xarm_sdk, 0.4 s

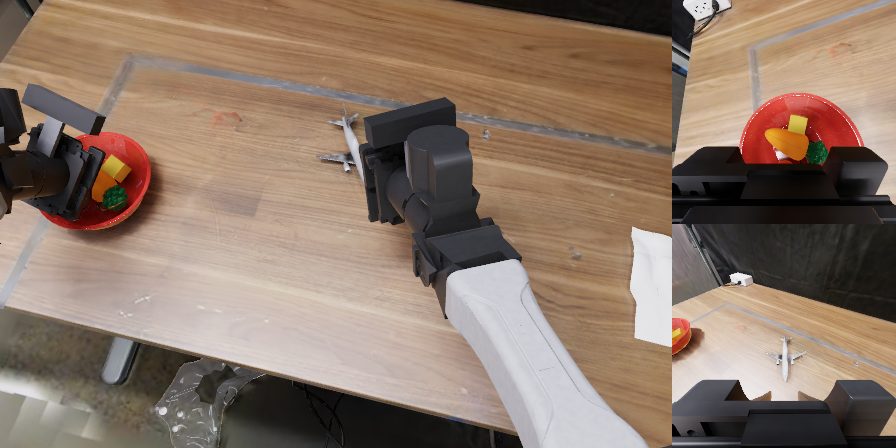R 548 23 113, 74 44 -51, 51 -86 0, 40. L 470 461 41, 57 7 -82, -17 -96 -20, 36. Camera 155 3 751, 45 10 -89, 22 -98 0
right.set_servo_cartesian([548.0, 22.9, 112.6, -179.6, -59.6, 30.1])
right.set_gripper_position(457)
left.set_servo_cartesian([469.9, 460.6, 40.9, -166.3, -32.5, -17.6])
left.set_gripper_position(418)

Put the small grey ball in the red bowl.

right.set_gripper_position(459)
left.set_servo_cartesian([468.4, 457.7, 39.5, -166.5, -32.2, -18.1])
left.set_gripper_position(616)
